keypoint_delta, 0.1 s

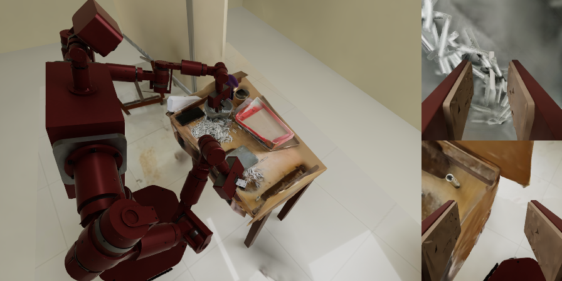R 116 802 377, 46 86 -21, -42 0 -91, 42. L 46 905 963, 0 100 0, -67 0 -74, 21. Camera 934, 0 78 63, 100 0 0

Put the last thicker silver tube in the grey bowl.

R500500500502500504498500496 L500500500497500497503500503
